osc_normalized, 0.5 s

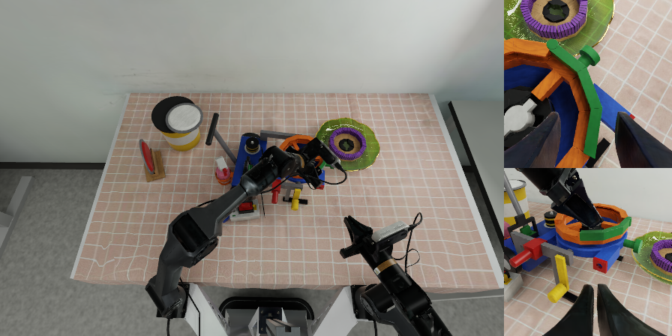R 182 -213 215, 88 39 -27, 40 -91 0, 3. L 355 -132 202, 33 -53 -78, -84 -54 1, 40. Camera -42 36 947, 47 2 -88, 1 -100 -2

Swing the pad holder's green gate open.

[0.001, 0.000, 0.002, 0.000, 0.000, 0.000, 0.93, -0.048, -0.041, -0.045, -0.045, -0.025, -0.110, 0.21]
